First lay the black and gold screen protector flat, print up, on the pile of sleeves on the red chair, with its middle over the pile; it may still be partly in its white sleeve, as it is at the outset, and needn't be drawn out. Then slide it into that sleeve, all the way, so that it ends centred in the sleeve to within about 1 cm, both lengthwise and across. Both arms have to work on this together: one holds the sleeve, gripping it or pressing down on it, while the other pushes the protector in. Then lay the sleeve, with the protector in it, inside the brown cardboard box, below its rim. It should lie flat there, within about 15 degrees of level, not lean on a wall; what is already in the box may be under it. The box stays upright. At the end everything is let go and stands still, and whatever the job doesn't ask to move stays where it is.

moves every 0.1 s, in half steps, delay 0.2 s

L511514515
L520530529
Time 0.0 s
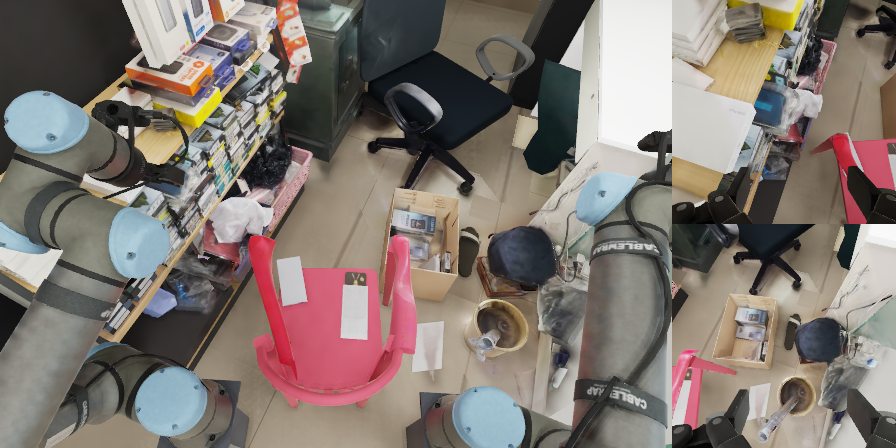C555 R640645367503588547600499494087 L413646377500588548600503496088

L536554555
L546566565
L559584580498500500500
L564592587496500502500
L568602587490500501500
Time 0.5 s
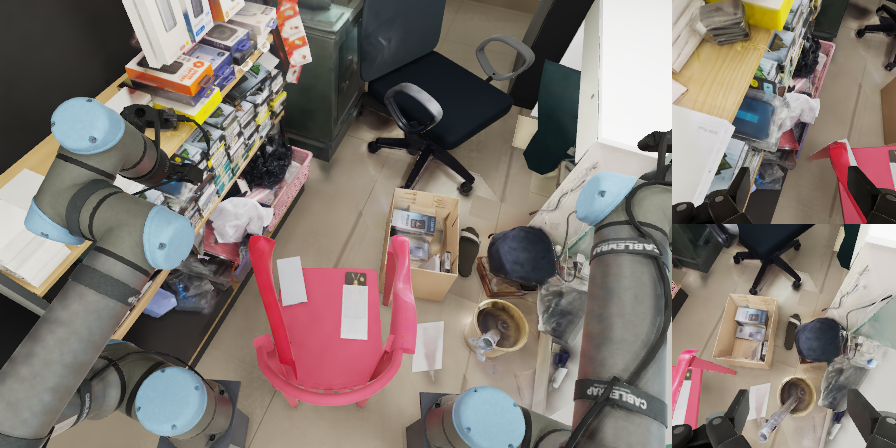C555 R640645367503588547600499494087 L419655387500588548600502496088

L570602583488500503500
L573606575484500503500
L577608572484500503500
L580610562482500503500
L582612554482500503500
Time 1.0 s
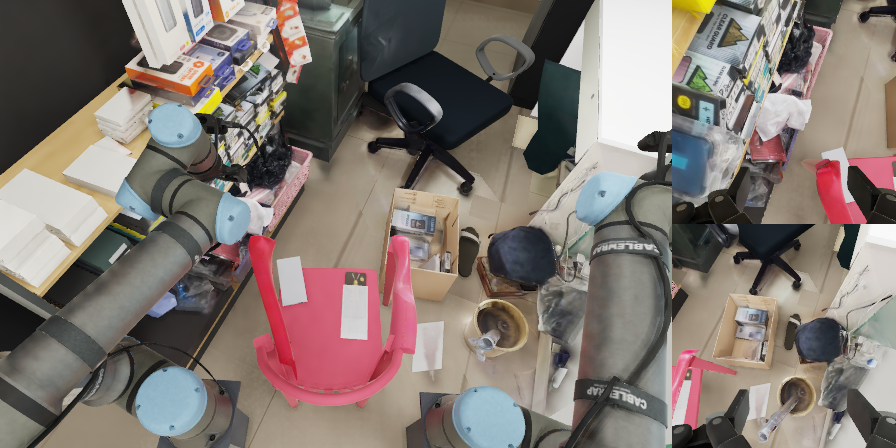C555 R640645367503588547600499494087 L435678406498591540600504495088

L586616538480500503500
L588618526480500503500
L592618506480500503500
L592618496480500503500
L592616476480500503500
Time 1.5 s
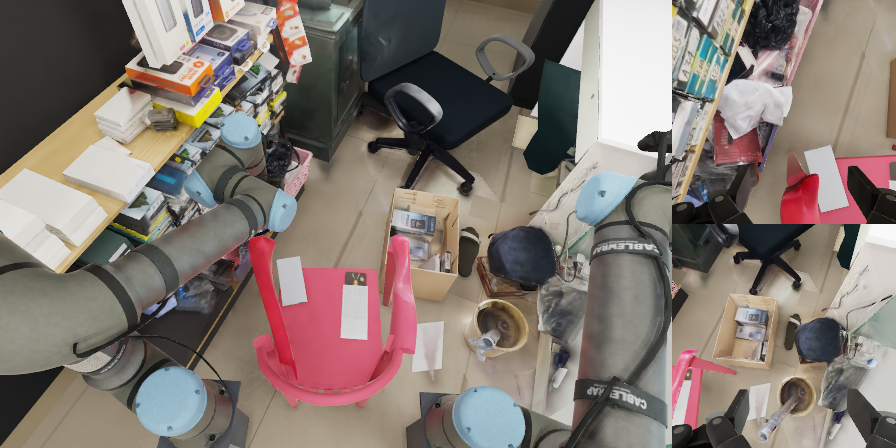C555 R640645367503588547600499494087 L454705415496597526600506495088

L591614466480500503500
L588608448482502503500
L584608440484502503500
L583602426486500503500
L582598420486500503500
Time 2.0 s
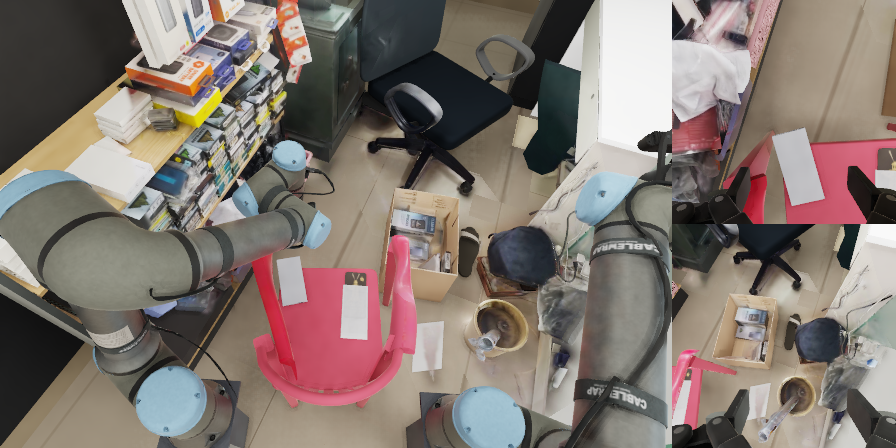C555 R640645367503588547600499494087 L474730408494599511600507494088

L579592409490500501500
L577590405492500501500
L575586399
L573582399
L572580395
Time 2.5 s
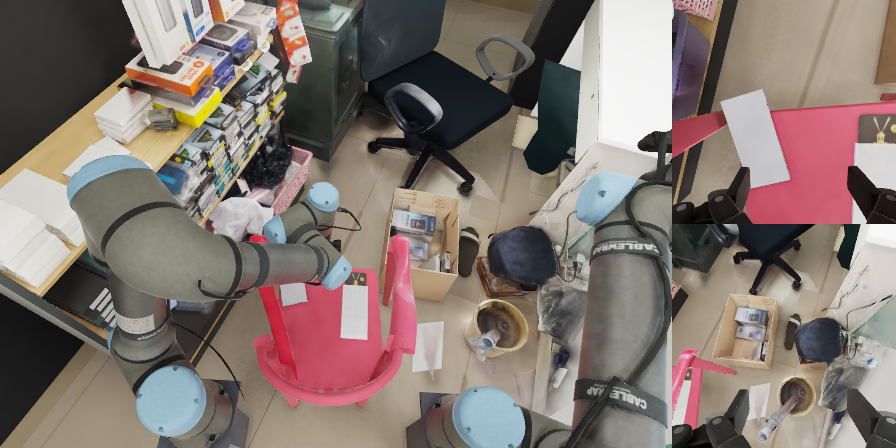C555 R640645367503588547600499494087 L492752389492600502599508493088

L572578393
L572574391
L572570391
L570562413
L569556433
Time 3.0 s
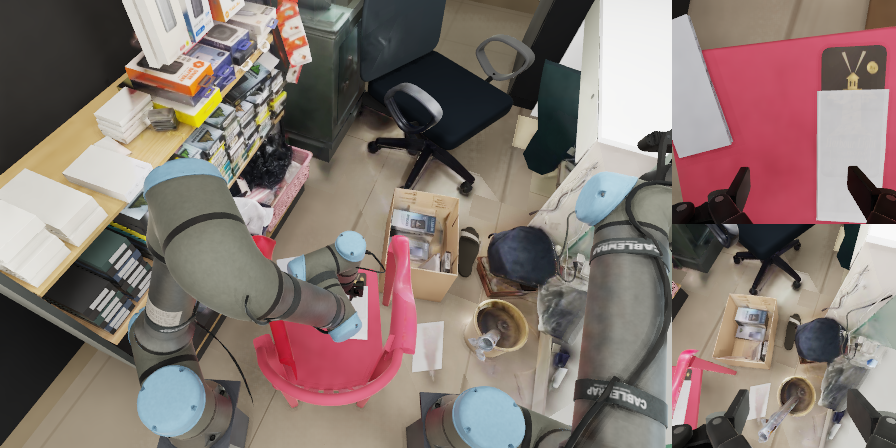C555 R640645367503588547600499494087 L508769365492600502599508493088

L556540470
L549528489
L526512502
L512506499
hold
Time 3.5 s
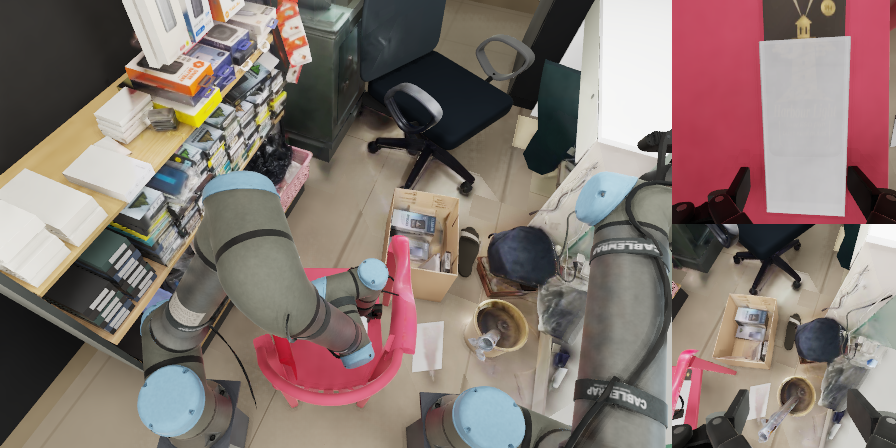C555 R640645367503588547600499494087 L522779355492600502599508493088

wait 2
L506510502
L510518505500496500500
L508522505
L502518502
L498512500
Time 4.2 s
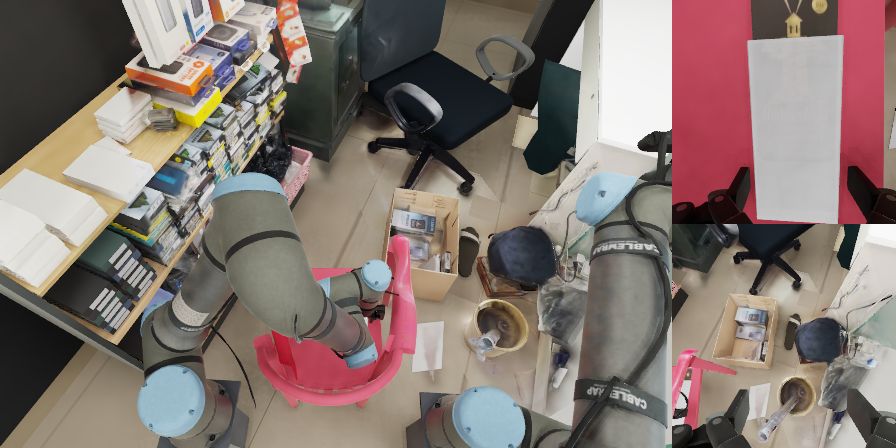C555 R640645367503588547600499494087 L523781355492600502599508494088

L498508500
L494504502
L490502501
L492502501500500496500
L496502500500500494500
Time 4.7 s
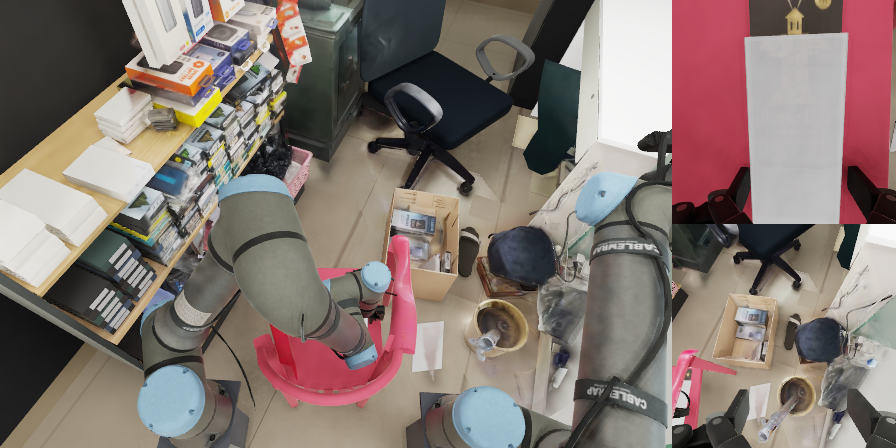C555 R640645367503588547600499494087 L523784355492600501600508495088

L502504500499500488500
L500506500499500486500
L500506500499500490500
hold
hold
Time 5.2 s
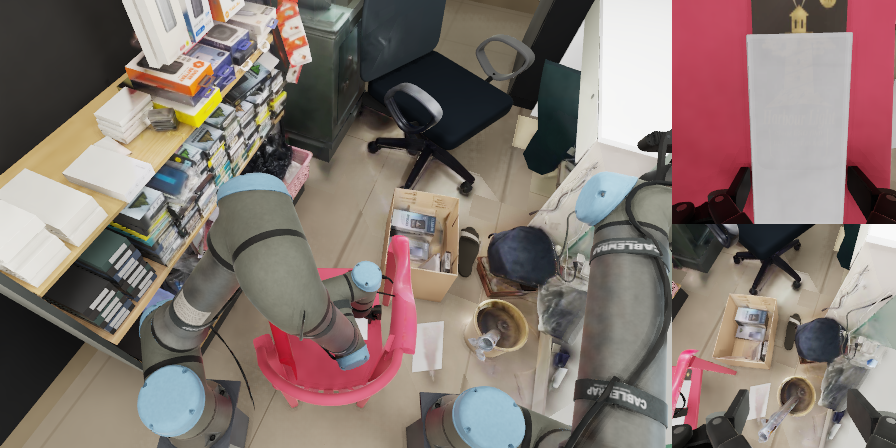C555 R640645367503588547600499494087 L522784355499600501600501495088

hold
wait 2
L502502500
L502502500500500500486
L500500500500500500486
L500500500500500500486
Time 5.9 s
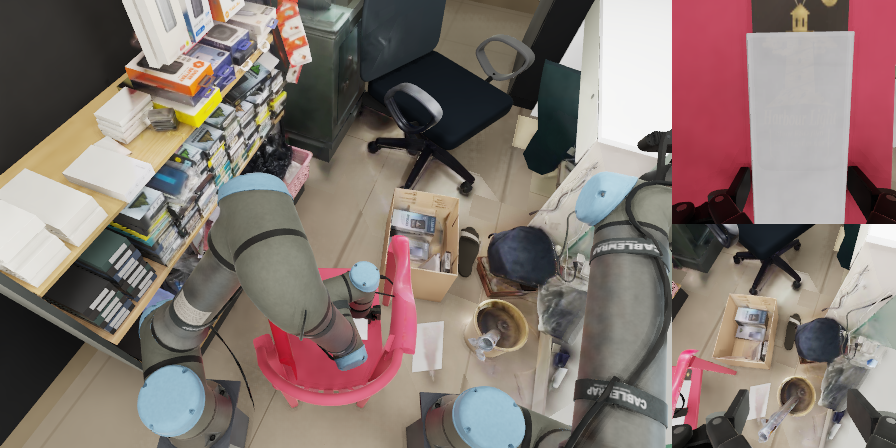C555 R640645367503588547600499494087 L523785355500600501600500495088

L498494500500500500492
L500498500500500500492
L500494500500500500492
hold
hold
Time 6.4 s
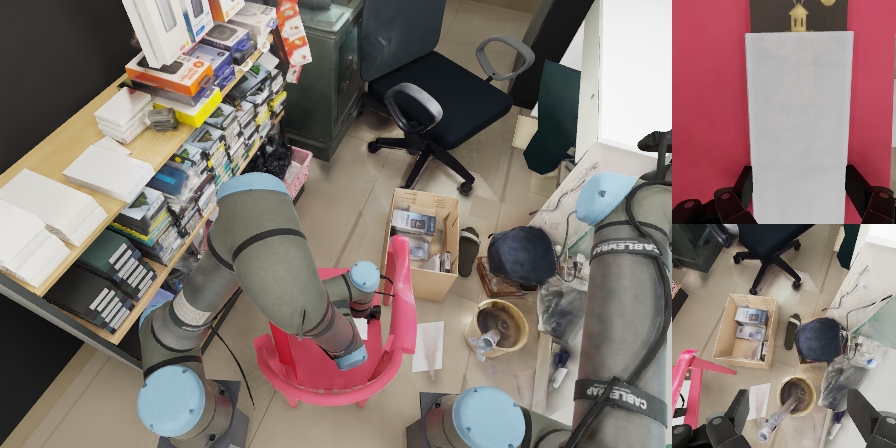C555 R640645367503588547600499494087 L522784355500600501600501495082

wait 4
L500482502
L498466504500496500490
L489462517502478500490
L478472529502458500490
L471482538502440502490
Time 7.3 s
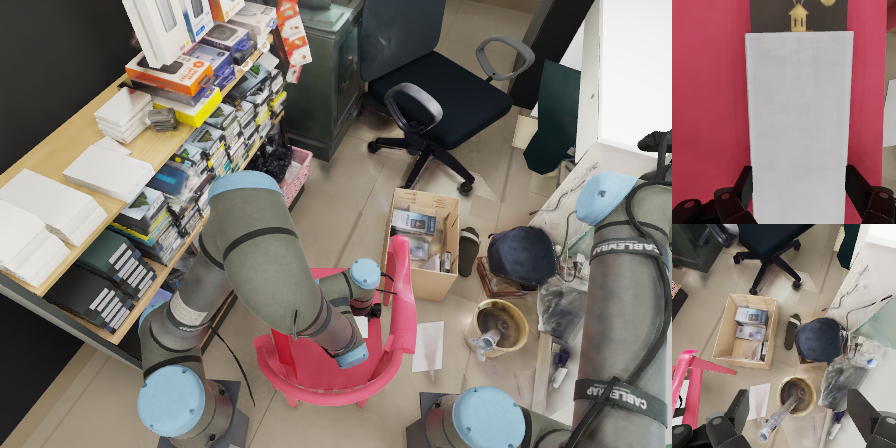C555 R640645367503588547600499494087 L522780355500600501600500497082

L473484538500434502490
L475488538500430502490
L477490538502430502490
L478496535502430502490
L480498535502430502490
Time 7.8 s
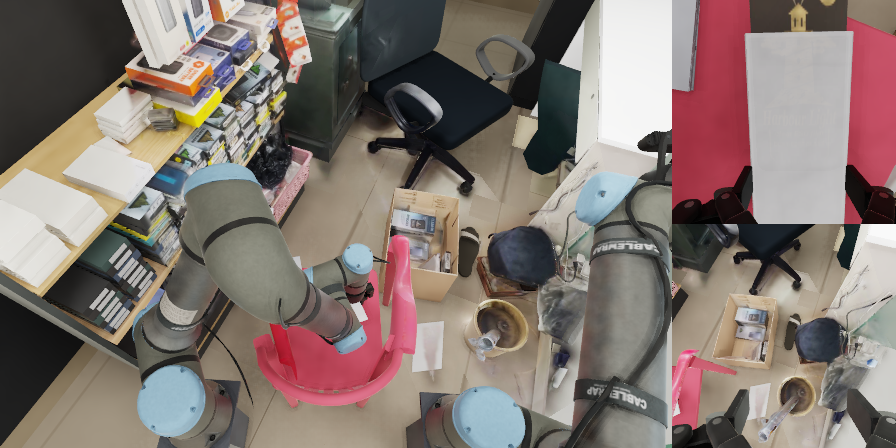C555 R640645367503588547600499494087 L517776364498600501590501543082

L478500533502428502490
L478502533502428502490
L476506530502430502490
L476506532500430502490
L474506530500430502490
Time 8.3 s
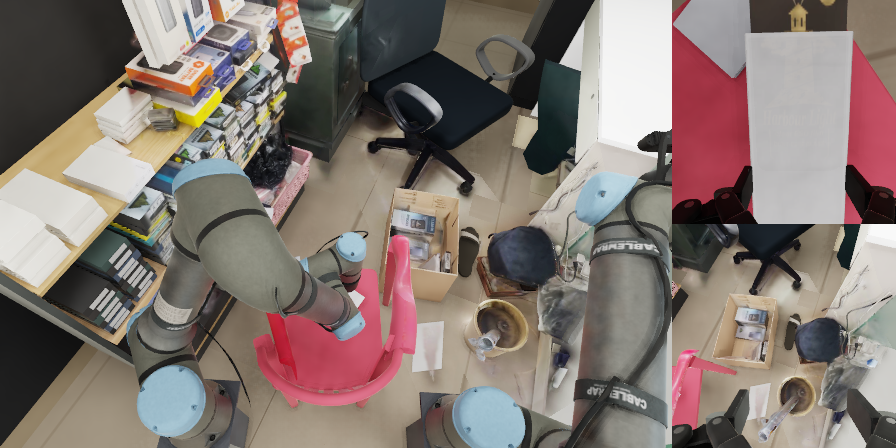C555 R640645367503588547600499494087 L512775371496600501553501585082

L474506530500428504490
L470508530502430504490
L470508534502428504490
L461510537502430502490
L459508539500430502490
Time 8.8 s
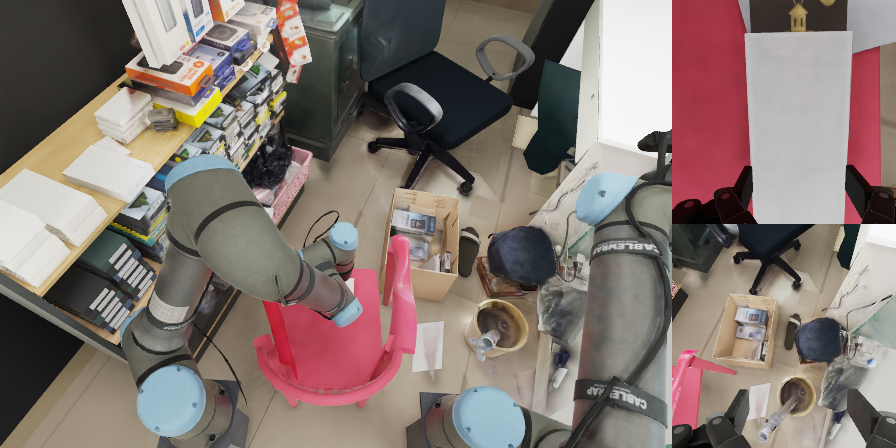C555 R640645367503588547600499494087 L506776378494600499500501600082

L443508546500452502490
L434506552500472500490
L441510542500492500490
L458512527
L481512509
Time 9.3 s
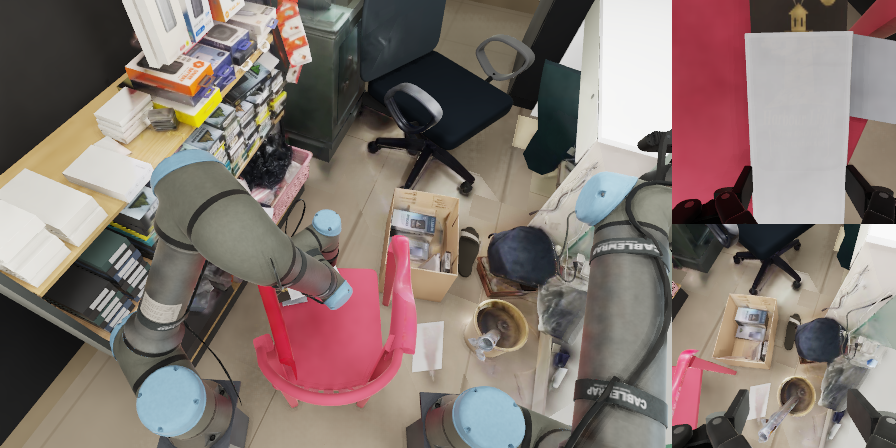C555 R640645367503588547600499494087 L495777389494600497461500592082

L490506503
L498504498
L498504498
hold
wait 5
L504510498
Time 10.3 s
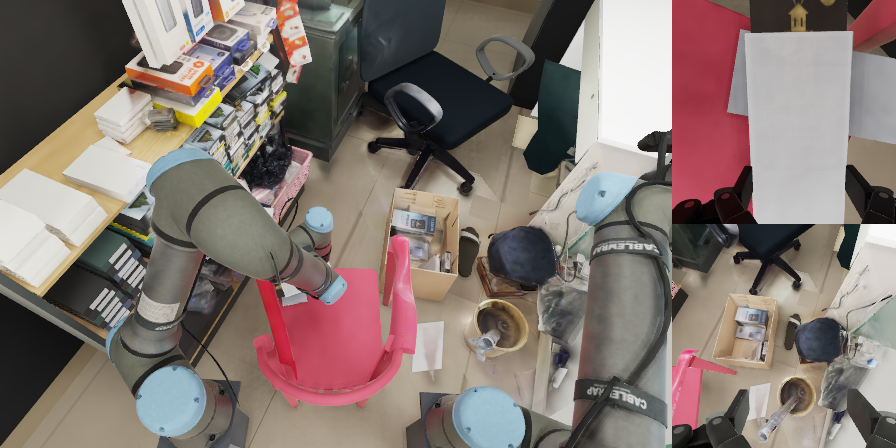C555 R640645367503588547600499494087 L491779391494600497461501592082

L508520499
L508524499
L506522500
L502512500500500500514
L502506500500500500506
L502500500500500500506
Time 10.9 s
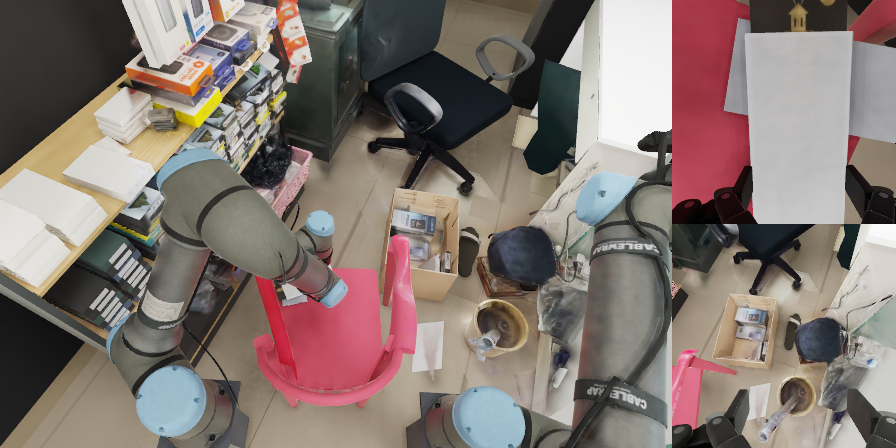C555 R640645367503588547600499494087 L492783390494600497461501592082

hold
hold
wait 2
L500482500
L500464500
R487512509500498500500 L520450523504514496500
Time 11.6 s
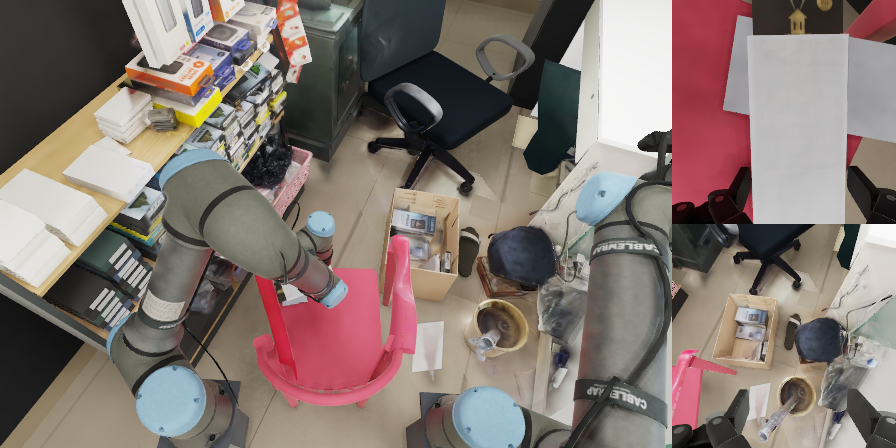C555 R640645367503588547600499494087 L492783390494600497461501592088

R475526520500494500500 L539452545507530492500
R453548535498486498500 L555456576511550487492
R441560542496480498500 L554458588513558485492
R420578551494470496500 L548460594515564483478
R410586554494464496500 L540464589515564483485
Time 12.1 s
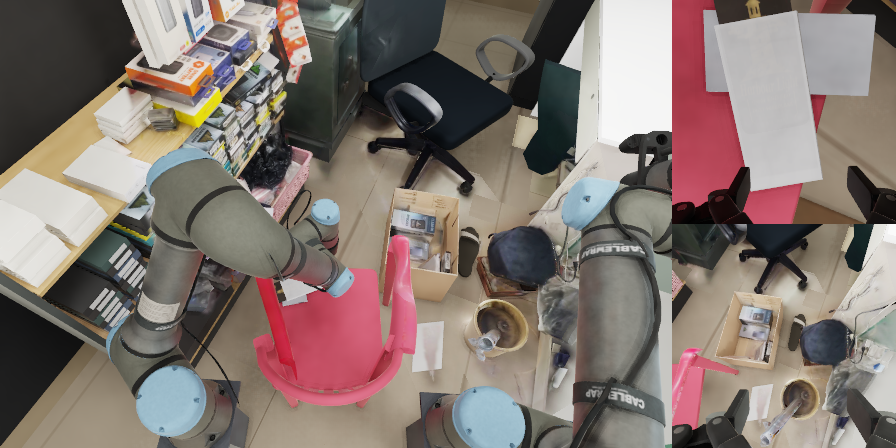C555 R634651371501588547600499499087 L499774399499600502481498598084

R398594553494456494500 L532464582515564483473
R396594547494452496500 L528464580515564483486
R393594541492448493500 L525464576513566485476
R391592536492446493500 L523466576513566485487
R388592530492442493500 L523466574513564485476
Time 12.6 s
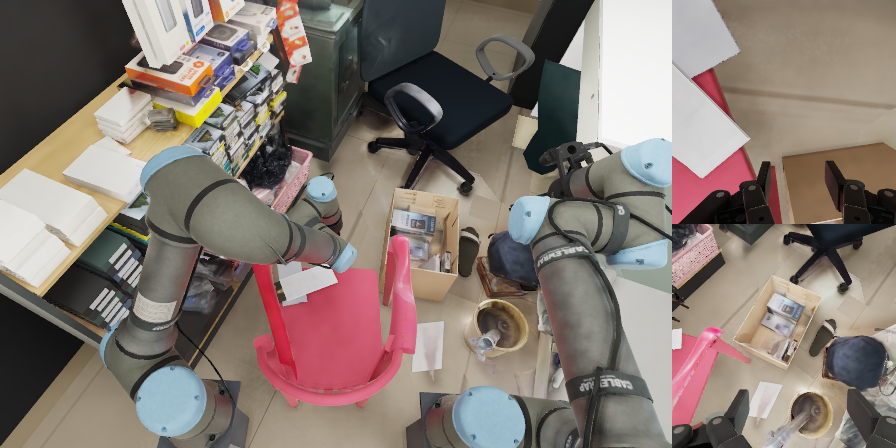C555 R613670382490590542595496531087 L508765419515598510530485594053

R388592526490440493500 L521466572515564483487
R386592522490438493500 L519464572515564483476
R384592520490438493500 L517464571515566483486
R385592516490438493500 L517462573513564485475
R385592514490436493500 L517462573513564485486
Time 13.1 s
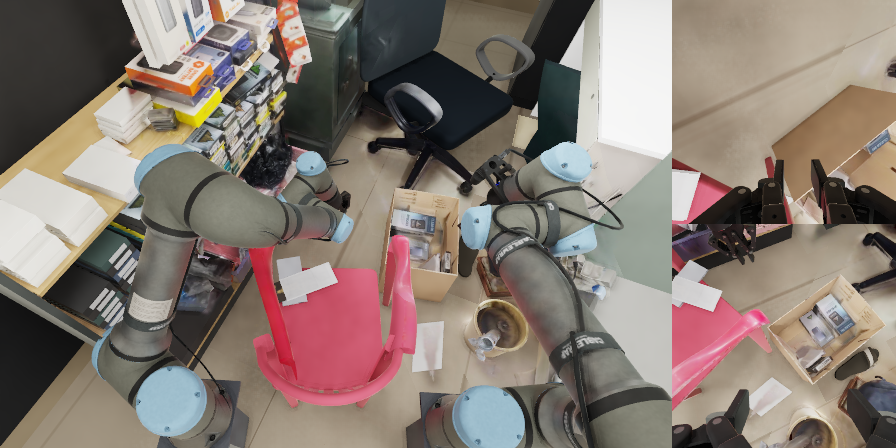C555 R587691389479594528570495571087 L513757435533594509570470565023

R385592512490436493500 L517460575515564483484
R385592510492438493500 L517460577515566483500
R383590508492440493500 L518456583515566483500
R383590508492440493500 L518454589513564485500
R385590506492442493500 L516454589513556485500
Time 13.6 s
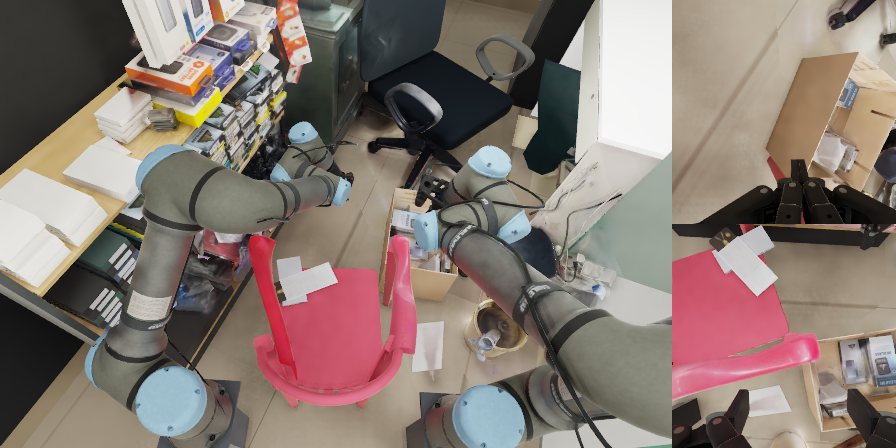C555 R561712392475596509528498596087 L517748453547588498587454518000

R385590506492446493500 L514456585511550487500
R385590504492450493500 L513464569509536491500
R385592504492452493500 L510470557507528492500
R388594502494458496500 L504486530502514496500
R388594502494462496500 L499494514500506498500
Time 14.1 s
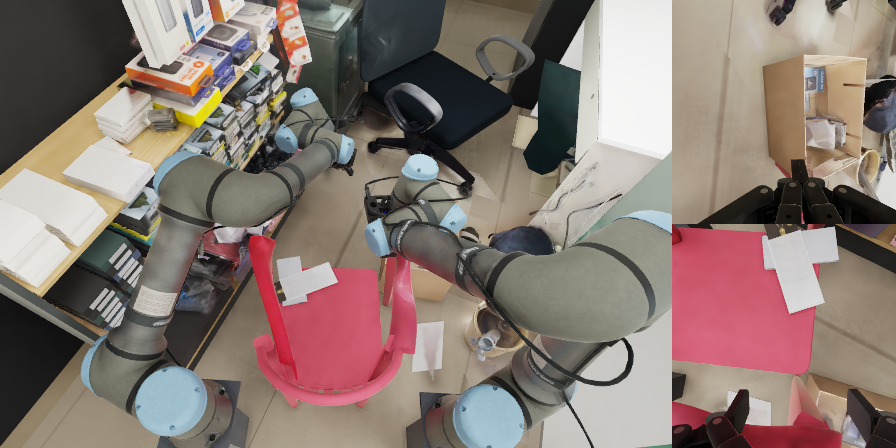C555 R535733393480598493484504599087 L521738471552584486582446480000

R390596500496472498500
R390598500498480498500
R396602499500490500500
R398604499
R424600499
